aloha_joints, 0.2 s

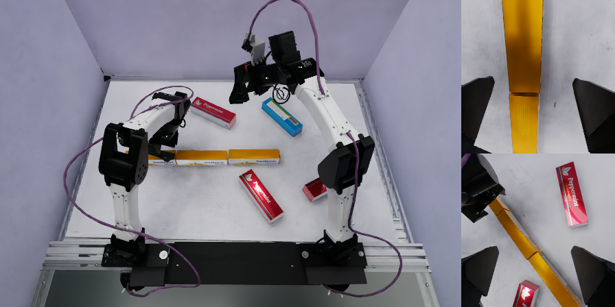R joints 22 119 127 -49 -33 -2, 446 -23 290, 38 75 -55, 73 -61 -33, 91. L joints -17 118 92 -71 -25 -108, 365 246 76, 0 48 -88, 100 0 0, 91. Camera -160 6 960, 49 1 -87, 0 -100 -1
[-0.292, 2.055, 1.597, -1.243, -0.444, -1.888, 0.99, 0.386, 2.076, 2.219, -0.854, -0.578, -0.033, 1.00]

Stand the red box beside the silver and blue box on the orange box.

[-0.300, 2.002, 1.677, -1.394, -0.450, -1.906, 1.00, 0.425, 2.279, 2.318, -0.714, -0.507, -0.188, 1.00]
